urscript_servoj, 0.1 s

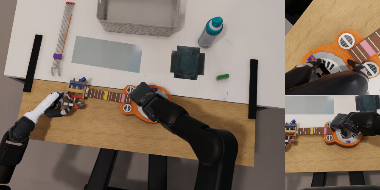R joints -102 -21 124 15 31 8 6, 451 -4 70, -30 -6 -95, 64 73 -25, 55, tips -17 85 169, -16 160 178, -33 104 137, -39 104 115, -53 104 115. L joints -14 47 -12 -4 -11 18 -22, 418 265 69, 1 -97 -24, 100 2 -1, 9, tips 42 113 145, 40 154 144, 50 116 106, 63 116 91, 86 113 82. Camera 297 -33 1038, 20 3 -98, 14 -99 0
servoj([-1.7749, -0.3638, 2.1640, 0.2538, 0.5335, 0.1455, 0.1096]) # right
rq_move(42) # right
set_thumb([-0.017, 0.085, 0.169]) # right
set_index([-0.016, 0.160, 0.178]) # right
set_middle([-0.033, 0.104, 0.137]) # right
set_ring([-0.039, 0.104, 0.115]) # right
set_little([-0.053, 0.104, 0.115]) # right
servoj([-0.2428, 0.8191, -0.2158, -0.0718, -0.1990, 0.3191, -0.3836]) # left
rq_move(217) # left
set_thumb([0.042, 0.113, 0.145]) # left
set_index([0.040, 0.154, 0.144]) # left
set_middle([0.050, 0.116, 0.106]) # left
set_ring([0.063, 0.116, 0.091]) # left
set_little([0.086, 0.113, 0.082]) # left

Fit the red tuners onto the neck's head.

servoj([-1.7467, -0.3543, 2.1895, 0.2392, 0.5351, 0.1498, 0.1308]) # right
rq_move(22) # right
set_thumb([-0.017, 0.086, 0.169]) # right
set_index([-0.016, 0.159, 0.178]) # right
servoj([-0.2617, 0.8359, -0.2501, -0.0557, -0.2105, 0.3027, -0.3680]) # left
rq_move(255) # left
set_thumb([0.042, 0.113, 0.146]) # left
